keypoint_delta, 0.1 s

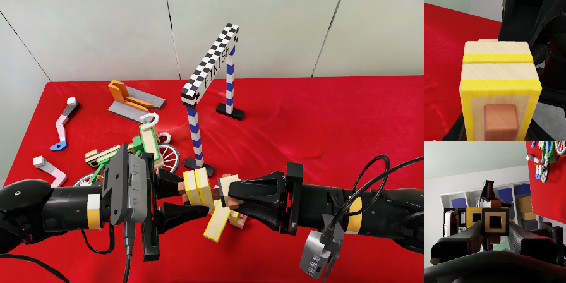R 24 403 152, -97 12 19, 10 98 -15, 31. L -37 422 157, 94 33 12, 18 -16 -97, 31. Camera 693, -3 85 52, 100 4 0

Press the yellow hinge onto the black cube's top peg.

R497501500504530497498470507 L501497499495503528507493468
